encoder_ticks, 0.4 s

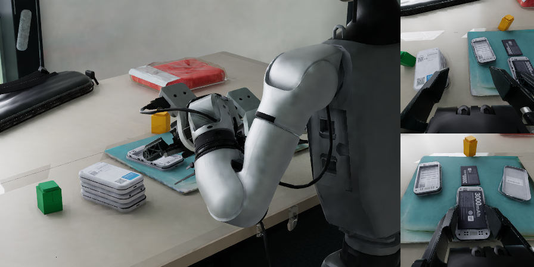R joints -21 0 40 -18 47 44 -74, 284 8 26, 81 1 -58, 1 -100 0, 47. L joints -7 32 7 -45 -78 68 56, 276 161 74, 83 0 -56, 1 -100 0, 74. Camera -626 849 550, 71 -60 -37, -65 -76 0
1804,2050,2503,1842,2586,2550,1204,47,1964,2409,2122,1534,1156,2820,2681,74

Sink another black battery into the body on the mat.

1800,2044,2497,1834,2605,2556,1196,62,1964,2412,2121,1534,1156,2817,2681,75
